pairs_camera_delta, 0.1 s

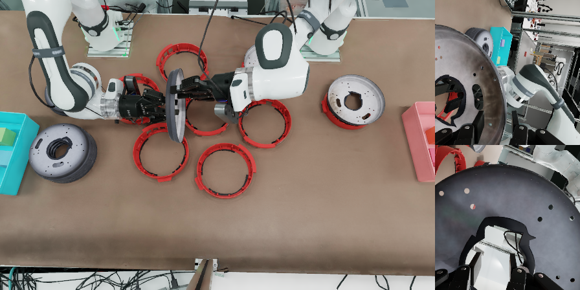R -141 -124 858, 100 2 -1, 1 -62 -78, 39. L -113 -151 747, -95 3 32, -32 -15 -94, 38. Camera 1056, 0 -33 -95

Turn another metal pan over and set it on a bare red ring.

R: position x=+0 y=+0 z=+0 rotation rx=+0.1 ry=+0.0 rz=+0.0 grip=+41 | L: position x=-9 y=+6 z=-3 rotation rx=+0.4 ry=-0.4 rz=+0.2 grip=-1
